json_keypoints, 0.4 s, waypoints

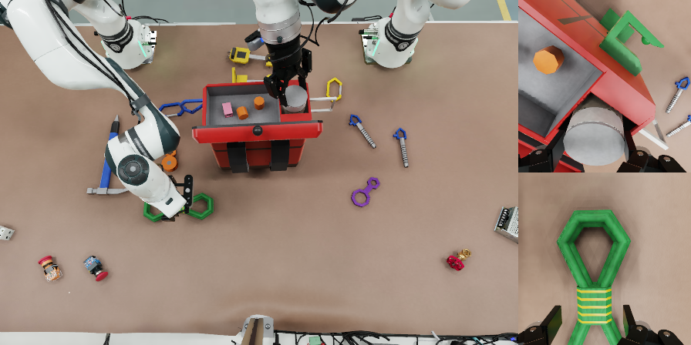R 627 -264 52, -1 0 -100, 100 6 -1, 70. L 402 104 346, 26 23 -94, -69 73 -2, 67. Camera 863 31 1039, -33 -2 -94, -1 100 -2
{"right": {"points": [627.7, -264.6, 172.2, 582.1, -266.7, 52.5, 671.5, -261.4, 51.8]}, "left": {"points": [370.1, 76.6, 458.1, 371.9, 135.3, 344.8, 431.4, 72.4, 346.3]}}

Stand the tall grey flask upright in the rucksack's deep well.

{"right": {"points": [627.5, -264.5, 172.1, 581.8, -266.7, 52.4, 671.4, -261.4, 51.8]}, "left": {"points": [369.7, 76.0, 445.3, 385.2, 120.2, 332.4, 417.2, 86.4, 333.2]}}
